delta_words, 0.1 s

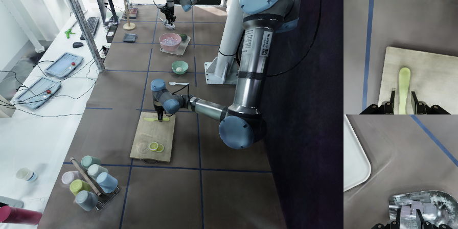R -14 956 1789, 0 100 0, -70 0 71, 32. L -73 971 644, -1 100 0, 2 0 -100, 33. Camera 1010, 0 82 57, 100 0 0

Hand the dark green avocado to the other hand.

R right 22 up 40 near 28 tipnear 2 cw 5 tipleft 4 open 10 L up 25 near 1 tipaway 0 open 1
